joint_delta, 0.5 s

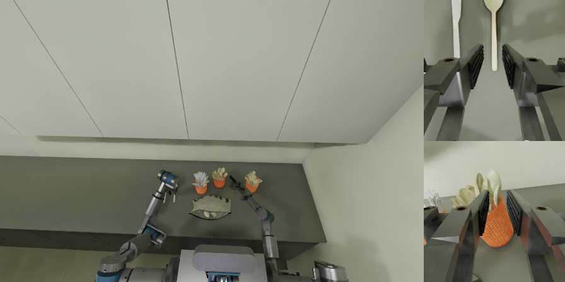R joints 109 -98 -89 -76 44 38 -33, 642 -63 141, 81 50 -29, 39 -85 -37, 23. L joints -119 -93 112 -94 -4 114 -29, 540 341 71, 17 3 -98, 10 -100 -2, 24. Camera -41 18 1283, 67 4 -74, 5 -100 -1

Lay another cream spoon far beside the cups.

R511512472508494484530499 L500500500500500500500502
